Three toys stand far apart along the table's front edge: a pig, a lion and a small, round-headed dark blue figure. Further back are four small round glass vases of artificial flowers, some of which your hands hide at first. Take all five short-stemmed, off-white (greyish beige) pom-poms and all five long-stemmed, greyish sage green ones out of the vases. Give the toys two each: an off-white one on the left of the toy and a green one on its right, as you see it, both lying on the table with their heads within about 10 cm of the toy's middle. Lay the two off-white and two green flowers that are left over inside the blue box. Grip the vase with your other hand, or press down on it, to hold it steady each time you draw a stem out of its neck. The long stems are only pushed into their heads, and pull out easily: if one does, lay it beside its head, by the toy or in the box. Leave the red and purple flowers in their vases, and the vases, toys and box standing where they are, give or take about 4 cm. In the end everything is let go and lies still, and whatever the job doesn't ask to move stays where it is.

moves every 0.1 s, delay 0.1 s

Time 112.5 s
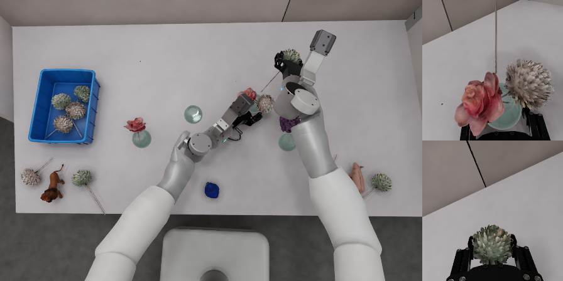C575 R557683360515556582592521468050e572656237 L536720339566538564570500428060e454662233

R502493502
R501495501
R501497501
R501498501
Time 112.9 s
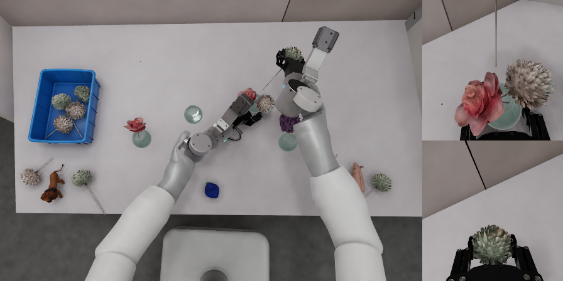C575 R558682360515556582592521468050e572655237 L536720339566538564570500428060e454662233

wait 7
R496488497
R492477495500499499490
R487471487499492496490
R485472478498486494490
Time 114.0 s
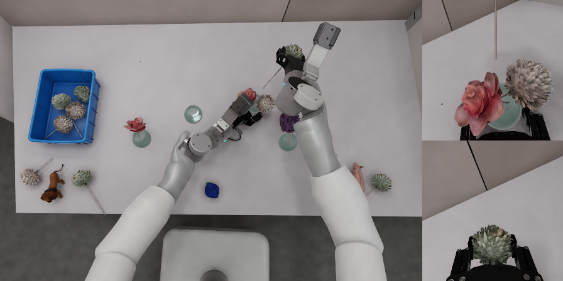C575 R554674356511557581595517475050e576655236 L536720339566538564570500428060e454662233

R488483471498484494490
R489494467498484493490
R490504465497485492490
R489507465497484493490
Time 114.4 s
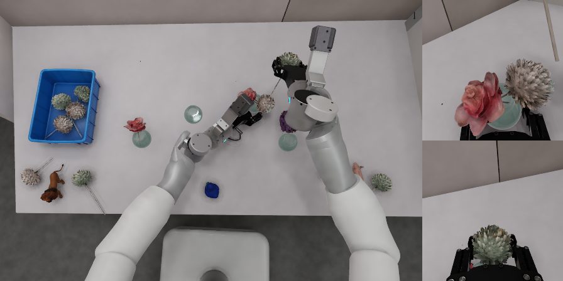C575 R550671345500560580599508494050e584657232 L536720339566538564570500428060e454662233

R489511465497483492490
R490512465497483492490
R489514465497482492490
R490514466497482492490
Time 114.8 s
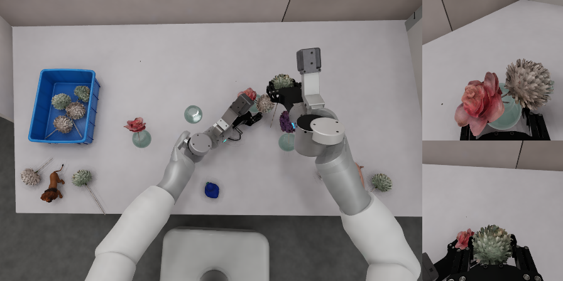C575 R545675331487564575598498519050e594657225 L536720339566538564570500428060e454662233

R491515467496482491490e531480489
R490515468496482491490e530474492
R492514470497482490490
R491515469497481491490
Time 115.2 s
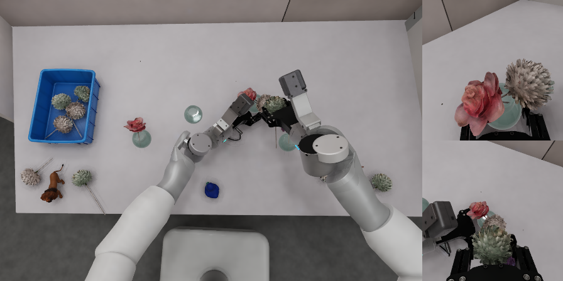C575 R540681318476571566589489544050e604650220 L536720339566538564570500428060e454662233

R490515469497482492490
R491515469497482491490e516475496
R490516469497482491490e514473499
R492515471497482491490
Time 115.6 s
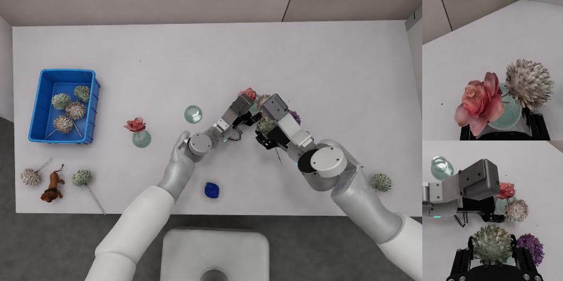C575 R536688306468577555572482567050e610642218 L536720339566538564570500428060e454662233

R490516470496481492490
R490516470497482492490
R489517470497482491490
R488518469496482492490
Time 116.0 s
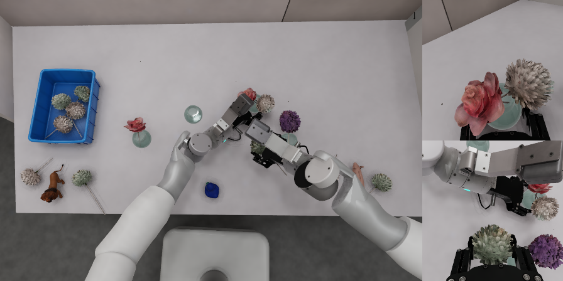C575 R532694294465584542550479584050e613635218 L536720339566538564570500428060e454662233

R488519470496482492490
R488519470497482492490e496484510
R486520470497482492490e494486512
R487520471497482492490
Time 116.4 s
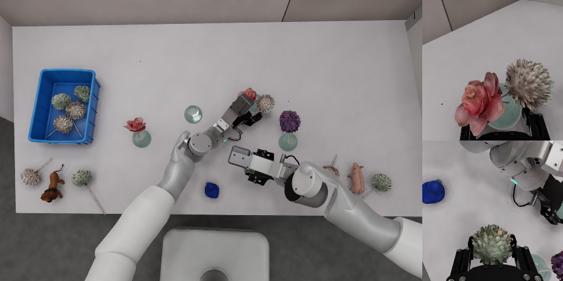C575 R527702282466590528524479595050e611631222 L536720339566538564570500428060e454662233

R486521471497483493490
R487521473497485493490
R491514482498491496490
R492512487498493497490
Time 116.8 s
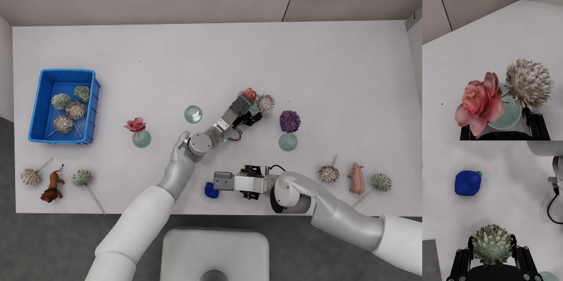C575 R522710273470593518504482598050e608629226 L536720339566538564570500428060e454662233

R493514487498492497490
R493514487498492497490
R495511490499494497490
R496507494500496498490
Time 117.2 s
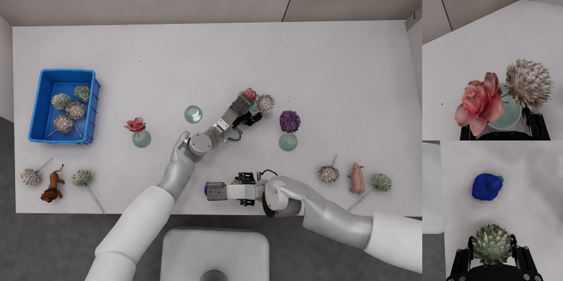C575 R519715268472595513493484598050e605629229 L536720339566538564570500428060e454662233

R497506495499497499490
R497507496499497499490
R497507496500497499490
R497507495499497499490e494496506
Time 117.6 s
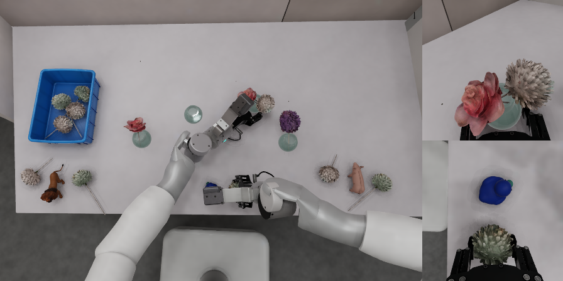C575 R518717267473595512489485598050e603629231 L536720339566538564570500428060e454662233

R497507495499497499490e493496507
R497507497500497498490
R498505498
R499502499
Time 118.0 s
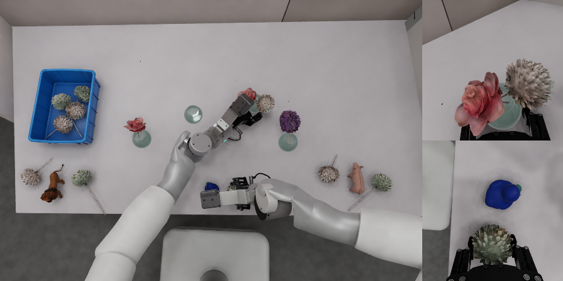C575 R517719266474596510486486598050e602628233 L536720339566538564570500428060e454662233

hold
hold
hold
R500501499500500500517
R500501499500500500517
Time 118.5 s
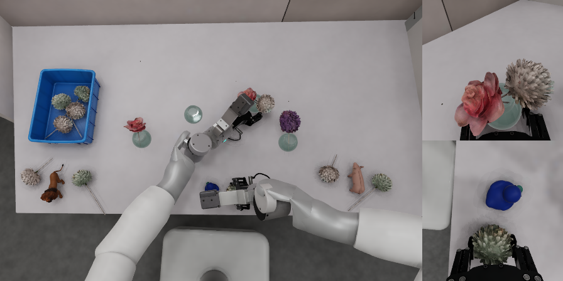C575 R517719266474596510486486598052e601628233 L536720339566538564570500428060e454662233

R500500499500500500514
hold
hold
hold
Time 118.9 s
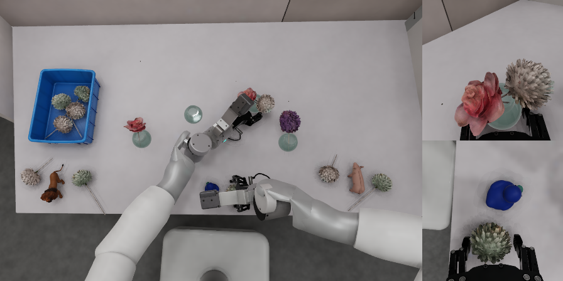C575 R517719266474596510486486598066e601628233 L536720339566538564570500428060e454662233

hold
hold
hold
R505489501500501500500
R510478501499503501500
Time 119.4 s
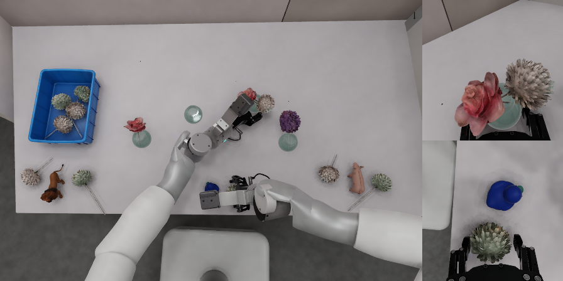C575 R518718265474596509486487598066e603627232 L536720339566538564570500428060e454662233

R515467510499507502500
R519461518499510502500
R520463529500512502500
R519468536499513503500
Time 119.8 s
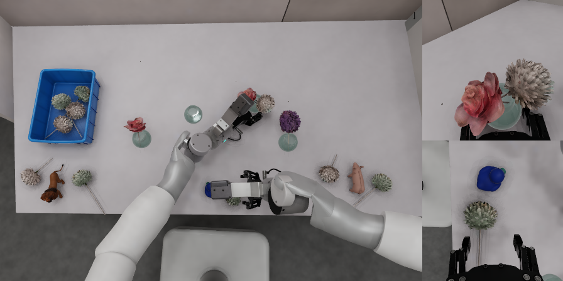C575 R525705270473596510499489599066e608622228 L536720339566538564570500428060e454662233

R518476537499513503500
R516481536500512502500
R514486534499511502500
R513487536499511502500
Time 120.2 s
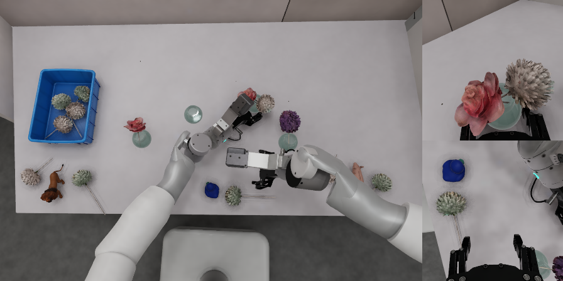C575 R533697285472595513519492598066e608619227 L536720339566538564570500428060e454662233

R511489536498511502500
R511490536498511502500
R511492537499511502500
R510494537499510502500
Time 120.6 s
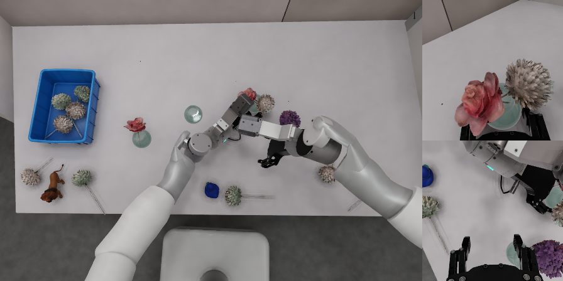C575 R537694298471595514532495595066e606618230 L536720339566538564570500428060e454662233

R509496537499510502500
R508496537499510502500
R507499537499509502500
R506502537499508502500
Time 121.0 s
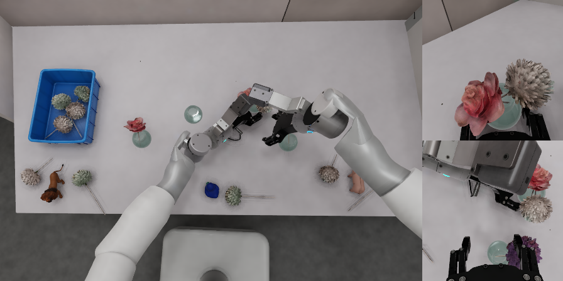C575 R541693312471594517544498590066e599619235 L536720339566538564570500428060e454662233

R505506536499506502500
R504508536499505501500
R502514531499504500500
R499516525
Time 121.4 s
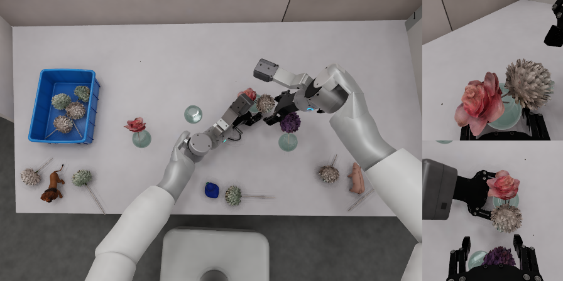C575 R543696326470594518551500586066e590621241 L536720339566538564570500428060e454662233

R499515517
R498513511
R497513507
R496512505
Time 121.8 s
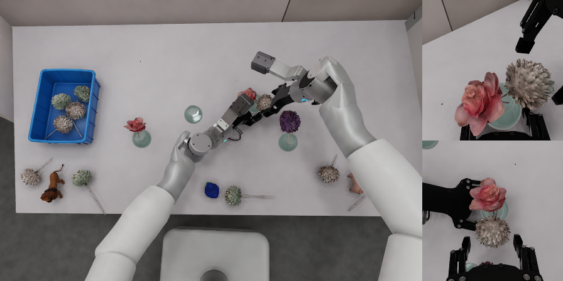C575 R542702332470594518551500586066e582624245 L536720339566538564570500428060e454662233

R497510504
R498508503
R498507502
R498506502
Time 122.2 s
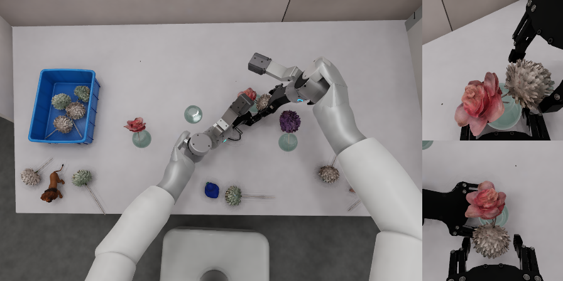C575 R541706333471594518551500586066e578626246 L536720339566538564570500428060e454662233

R497507502
R498507502
R499504501
hold
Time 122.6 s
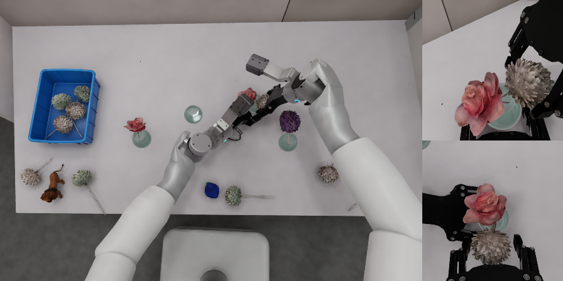C575 R540708333471594517551500586066e577627246 L536720339566538564570500428060e454662233

hold
hold
R499500500500499500460
R499500500500499500460
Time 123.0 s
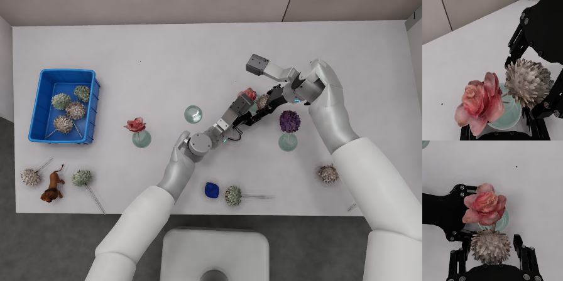C575 R540708333470594517551500586054e577627246 L536720339566538564570500428060e454662233

R500500500500500500465
R500500500501500500472
R500500500501500500472
R500500500500500500472
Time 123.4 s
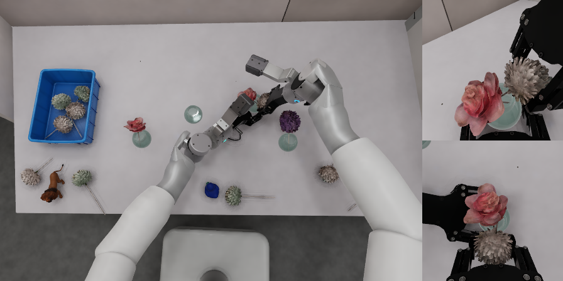C575 R540708333470594518551500586047e577627246 L536720339566538564570500428060e454662233

hold
hold
hold
hold
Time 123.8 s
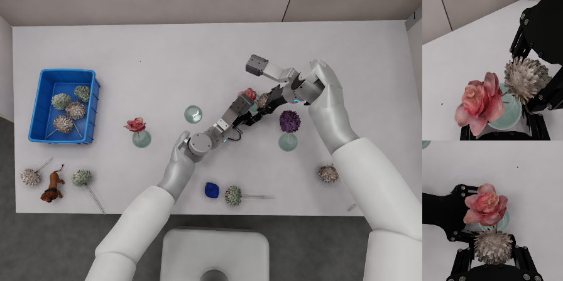C575 R540708333470594517551500586047e579626246 L536720339566538564570500428060e454662233

R506491495
R512483490
R518470487
R519463484
R512468489
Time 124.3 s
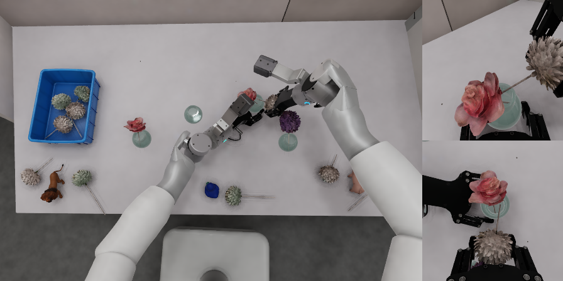C575 R547698328471594517551500586047e587622243 L536720339566538564570500428060e454662233

R505477494
R500488497
R500495499
hold
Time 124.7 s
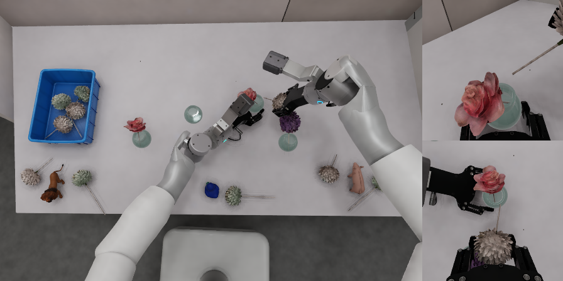C575 R548692326471594518551500586047e592618240 L536720339566538564570500428060e454662233

hold
hold
R499491490 L500501500499500500514
R498483481501500501490 L500501500499500500514
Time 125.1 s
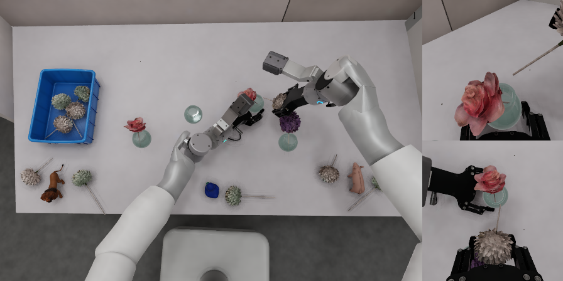C575 R548692325471594517551500586047e594618239 L536720339566539564570500428062e455662233

R496482475503500502490 L500499501500500500511
R494487469503500502490 L502495502
R491493465503500503490 L500495500
R488497464504500503490 L496495498
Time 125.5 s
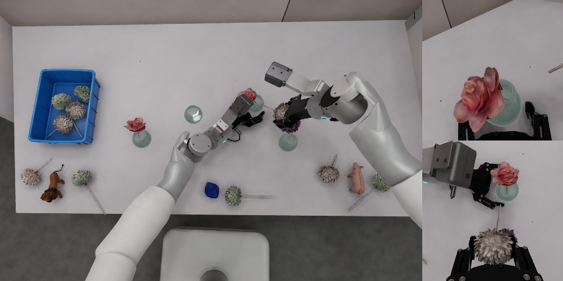C575 R546686313469592522552497585047e604618231 L536720338566539564570500428072e453662233

R486501464504501503490 L494497496
R484502464503500504490 L494499495
R483505465503500504490 L495498495
R482506467504501503490 L493498495
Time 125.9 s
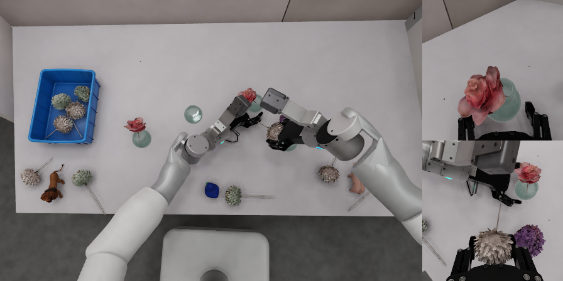C575 R540686300465589529554494584047e612623223 L534719337566539564570500428072e447664232

R479507467504501503490e510506487 L493497494
R478508468504500504490e508503489 L492496494
R479509470504500503490 L492496494
R477510471504501503490 L492496495
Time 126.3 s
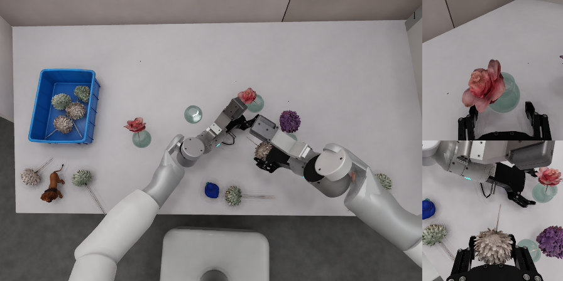C575 R532689288462586536556491582047e615627218 L530718335566539564570500428072e441666231

R473509473504500503490 L493495495
R472510473504500504490 L492494496
R470511475504500504490 L490492496
R470512475504500504490e491513507 L489491495
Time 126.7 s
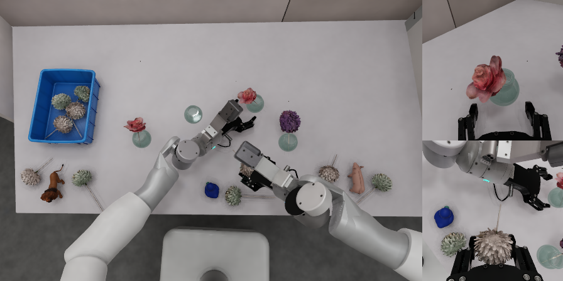C575 R521693280460581543558486580047e613633218 L527716332566539564569500428072e434667230

R468512477504500504490e488514510 L489489496
R469514478503500503490 L489487496e481496499
R467515480503500503490 L489486497e482495499
R467516482503501503490 L490486498
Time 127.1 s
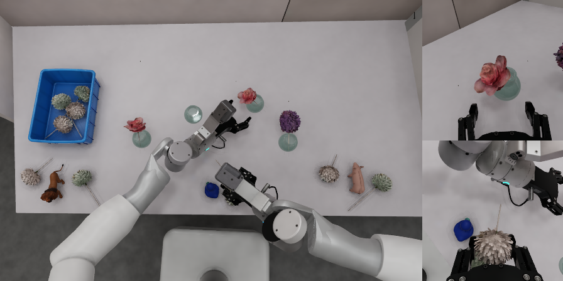C575 R508697273457575550560483578047e608640222 L522712331566539564570499428072e428666229

R467516484503501503490 L492486499
R467518487503500503490 L492485500
R468520490502500503490 L492486499
R469522492502501503490 L492487499
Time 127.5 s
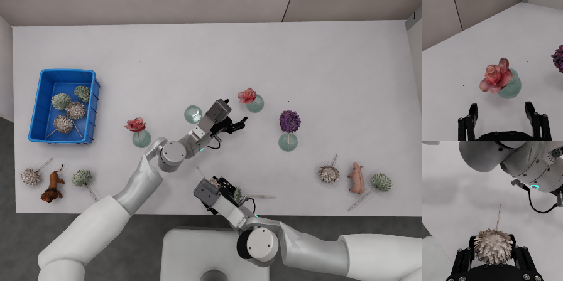C575 R495703269454570554562482576047e599650226 L519708329566540564569500428072e423665228

R473523496502501502490e476526501 L493489499
R479523497501500501490e480522498 L494491499
R485519499501501501490 L495493500
R489517500 L496494500
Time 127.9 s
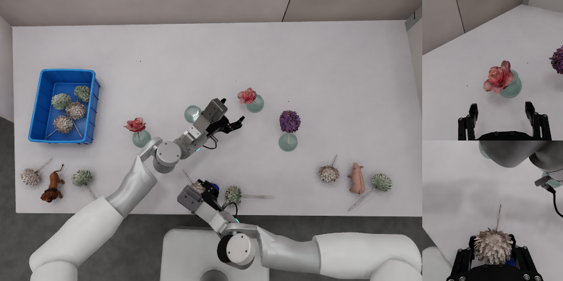C575 R486711269453567557563480575047e591657227 L517705329566539564569500428072e419664228

R493516500 L497495500
R495513501 L497496501
R496511501 L497497501
R496509501 L498497501
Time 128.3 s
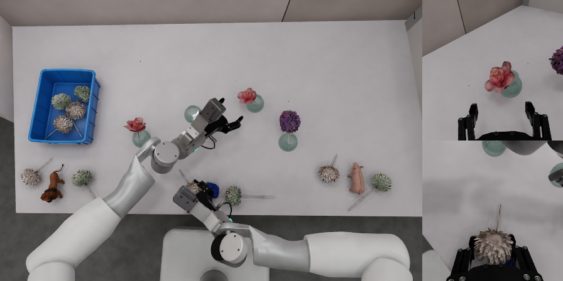C575 R484716270453567558564480575047e587660227 L516704328566539564569500428072e418664227

R497508501 L498496501
R497508500 L498497501
R498506500 L498497501
R498505500 L499497501
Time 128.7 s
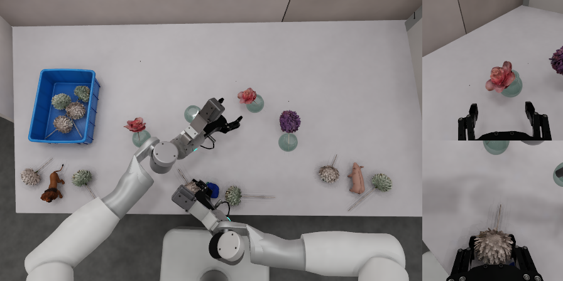C575 R483718270453567558564480575047e586661227 L516703328566539564569500428072e417664227

R498505500 L498497501
R499504500 L498497501
R499503499 L499498501
L499498501
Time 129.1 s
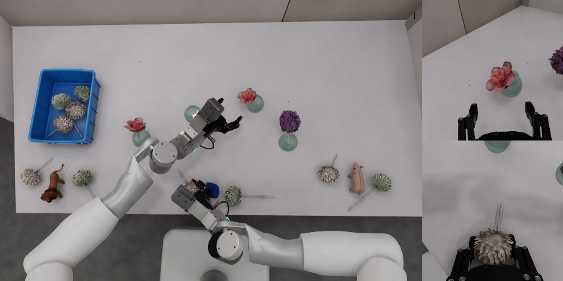C575 R482719270453567558564480575047e586661227 L516703328566539564570500428072e417664227

L499499501
L500499501
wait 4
R500500500500500501520
R500499500500500501520
R501500500500500500516
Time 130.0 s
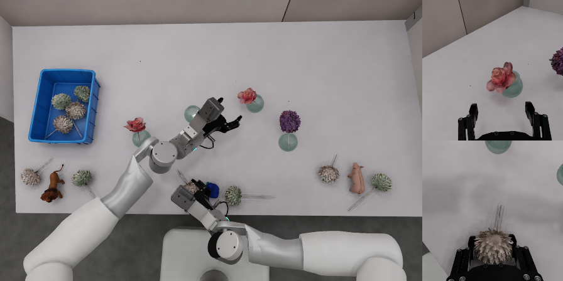C575 R482719270453567558564481575063e586661227 L515703328566539564570500428072e417664227

hold
R506491494
R511483487
R519472488
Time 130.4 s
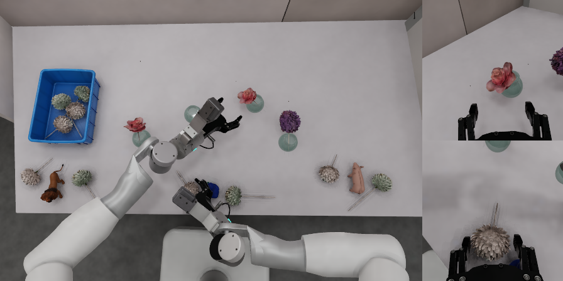C575 R486715266453567557564481575066e590659226 L516703328566539564570500428072e417664227

R526465490
R527458498
R525454502
R516461503
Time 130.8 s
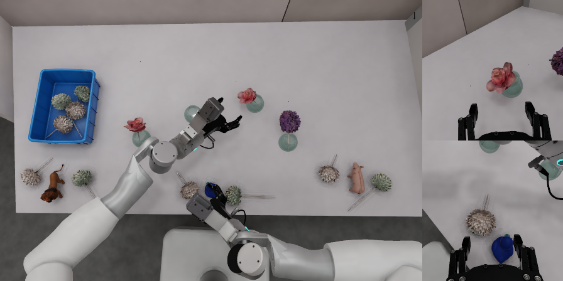C575 R496700264453568557564481575066e599654223 L516703328566539564570500428072e417664227

R507470500e508495496
R501484499e502501497
R500493500
hold
